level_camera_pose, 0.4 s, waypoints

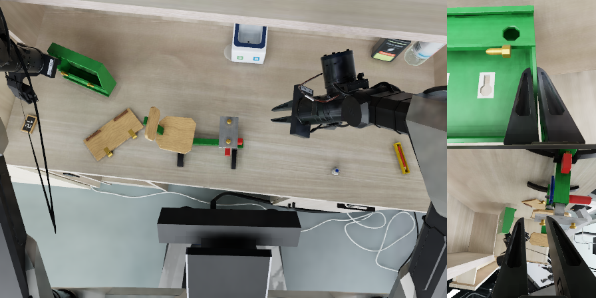R 121 676 240, -63 76 17, -11 12 -99, 18. L -440 751 415, 20 87 44, -91 0 41, 3. Camera 830, 0 97 23, 100 0 0
R530669310437576517489512401018 L390688354520587544409500541003

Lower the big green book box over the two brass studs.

L390686354520587546409500541000
